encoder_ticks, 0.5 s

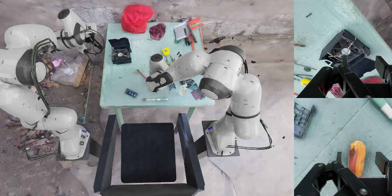R joints 79 26 -26 -130 22 150 -8, 333 -67 23, -1 -2 -100, -67 74 -1, 63. L joints -3 -2 -11 -134 -20 148 46, 551 320 232, 24 -24 -94, 70 72 -1, 55. Camera -287 9 1135, 44 -1 -90, -2 -100 0
2944,2347,1754,573,2300,3759,1961,63,2014,2029,1928,524,1815,3730,2567,55

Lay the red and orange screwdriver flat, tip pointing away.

2925,2369,1768,590,2326,3774,1934,63,2014,2029,1929,524,1815,3730,2567,54
